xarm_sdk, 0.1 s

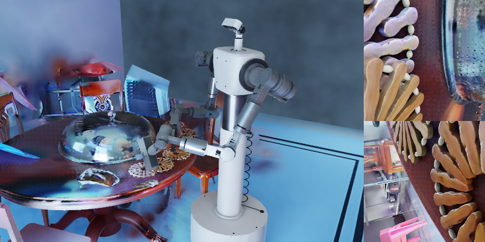R 372 -73 61, 42 78 -46, -21 -41 -89, 93. L 595 55 60, 14 -80 -59, 10 -58 81, 94. Camera 948 1676 882, -32 -88 -34, -94 34 0
right.set_servo_cartesian([372.5, -73.3, 60.6, -117.4, -0.5, -28.3])
right.set_gripper_position(844)
left.set_servo_cartesian([594.9, 54.6, 59.8, 126.1, 0.0, 10.0])
left.set_gripper_position(850)

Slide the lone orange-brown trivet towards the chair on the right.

right.set_servo_cartesian([362.9, -81.1, 58.4, -117.5, -0.5, -26.8])
right.set_gripper_position(850)
left.set_servo_cartesian([582.2, 53.0, 58.9, 126.4, -0.2, 9.8])
